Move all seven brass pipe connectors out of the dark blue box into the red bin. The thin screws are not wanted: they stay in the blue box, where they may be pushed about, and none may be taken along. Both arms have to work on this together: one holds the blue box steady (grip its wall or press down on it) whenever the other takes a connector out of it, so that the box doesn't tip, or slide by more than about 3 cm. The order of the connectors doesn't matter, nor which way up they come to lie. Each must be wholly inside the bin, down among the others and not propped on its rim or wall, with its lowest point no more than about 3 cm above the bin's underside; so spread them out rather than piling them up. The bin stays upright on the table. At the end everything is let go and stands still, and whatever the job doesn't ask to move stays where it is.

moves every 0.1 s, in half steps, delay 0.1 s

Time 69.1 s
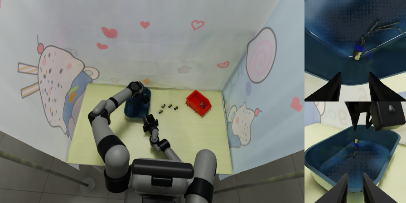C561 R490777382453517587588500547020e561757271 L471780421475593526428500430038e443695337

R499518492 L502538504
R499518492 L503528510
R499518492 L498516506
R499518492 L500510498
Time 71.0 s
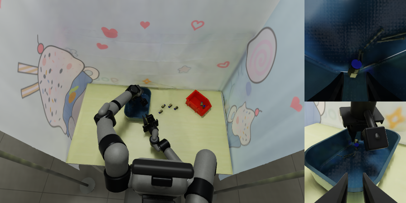C561 R490777382453517587588500547020e561757271 L469790423475593526428499431031e448700338

R499518492 L498520504
R499518492 L498518506
R499518492 L500510502
R499518492 L504504500
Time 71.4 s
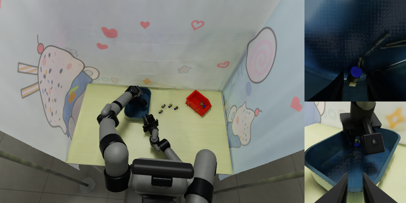C561 R490777382453517587588500547020e561757271 L468794424475593525428499431031e450702339

R499518492
R499518492
R497518492
R499518492
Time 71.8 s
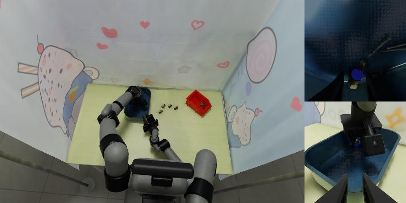C561 R490777382453517587588500547020e561757271 L468794424475593525428499431031e451703339

R499518492
R499518492
R499518492
R499518492
R499518492
R499518492
R499518492
R499518492 L498500500500500500470
R499518492 L498500500500500500470
R499518492 L500500500500500500485
R499518492 L500500500498500500486
